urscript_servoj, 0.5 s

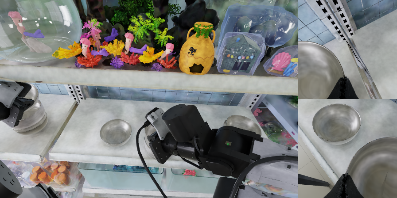R joints 53 44 28 -25 6 6, 178 -31 137, 54 53 -65, 68 -73 -2, 2. L joints 48 72 49 -28 48 66, 297 373 191, 84 -19 -52, -40 -85 -34, 3. Camera -83 -4 555, 73 -5 -68, -5 -100 2
servoj([0.9167, 0.7677, 0.4882, -0.4286, 0.1026, 0.1125]) # right
rq_move(248) # right
servoj([0.8440, 1.2549, 0.8614, -0.4914, 0.8419, 1.1486]) # left
rq_move(246) # left

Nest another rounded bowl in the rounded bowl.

servoj([0.9274, 0.8054, 0.4253, -0.3119, 0.1644, 0.1561]) # right
rq_move(255) # right
servoj([0.6633, 1.0256, 0.6969, -0.4712, 0.7795, 1.0903]) # left
rq_move(255) # left
